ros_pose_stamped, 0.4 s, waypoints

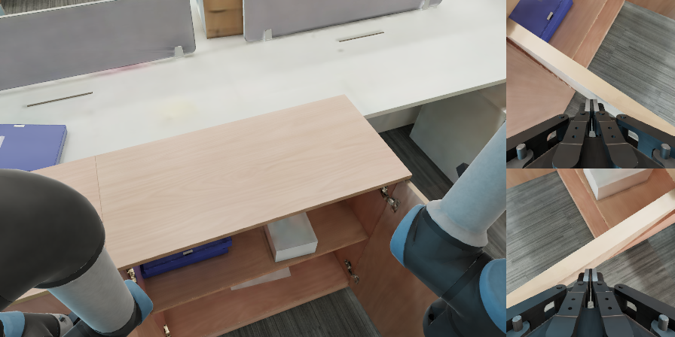R 289 -487 375, 18 34 -92, 88 -47 0, 1. L 289 462 378, 18 -33 -93, -88 -48 0, 1. Camera -65 233 1263, 61 -22 -76, -35 -94 0
right_pose: {position: {x: 0.2892, y: -0.4865, z: 0.3748}, orientation: {x: -0.840, y: -0.507, z: -0.168, w: 0.099}}
right_gripper: {position: 0.0011}
left_pose: {position: {x: 0.2893, y: 0.4617, z: 0.3779}, orientation: {x: 0.844, y: -0.502, z: 0.164, w: 0.096}}
left_gripper: {position: 0.0015}

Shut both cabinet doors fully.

right_pose: {position: {x: 0.2855, y: -0.4583, z: 0.3746}, orientation: {x: -0.864, y: -0.464, z: -0.172, w: 0.092}}
right_gripper: {position: 0.0000}
left_pose: {position: {x: 0.2857, y: 0.4334, z: 0.3781}, orientation: {x: 0.866, y: -0.463, z: 0.168, w: 0.087}}
left_gripper: {position: 0.0000}
